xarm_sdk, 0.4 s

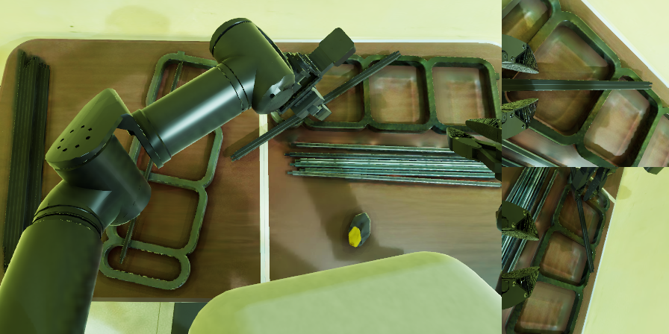R 450 -309 181, 64 31 -71, 43 -90 -1, 36. L 553 -74 40, 30 -40 -87, -79 -61 0, 34. Camera 152 49 846, 29 2 -96, 7 -100 0
right.set_servo_cartesian([449.7, -308.7, 181.2, -179.5, -45.0, 24.9])
right.set_gripper_position(331)
left.set_servo_cartesian([553.4, -74.0, 39.9, 179.8, -30.1, -52.3])
left.set_gripper_position(311)

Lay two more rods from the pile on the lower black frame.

right.set_servo_cartesian([449.7, -308.8, 181.3, -179.5, -45.0, 24.9])
right.set_gripper_position(333)
left.set_servo_cartesian([553.1, -73.1, 67.0, 179.9, -30.2, -52.3])
left.set_gripper_position(330)
